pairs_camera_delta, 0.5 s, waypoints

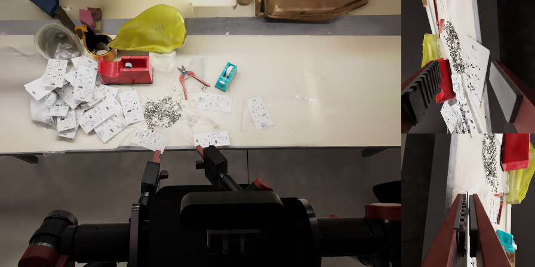R -5 59 1189, -50 -55 66, -7 -74 -67, 3. L -160 89 1168, 12 -74 66, -16 64 75, 44. Camera 1187, 0 -30 -95

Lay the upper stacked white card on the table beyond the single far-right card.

R: position x=+1 y=-7 z=-23 rotation rx=+0.2 ry=-0.1 rz=+0.0 grip=-3 | L: position x=+0 y=+0 z=+0 rotation rx=+0.0 ry=+0.0 rz=+0.0 grip=+1
